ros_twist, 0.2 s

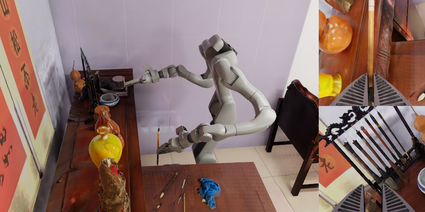R 572 -164 495, 97 8 -22, -8 -78 -62, 32. L 395 375 338, 68 -33 -66, -73 -14 -67, 8. Camera 517 1572 1486, -8 -82 -56, -99 10 0

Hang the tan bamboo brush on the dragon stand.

right_twist: {linear: {x: -0.188, y: 0.137, z: -0.063}, angular: {x: 0.59, y: 0.07, z: -0.27}}
right_gripper: {position: 0.035}
left_twist: {linear: {x: 0.244, y: -0.125, z: 0.059}, angular: {x: -0.37, y: -0.45, z: 0.30}}
left_gripper: {position: 0.000}
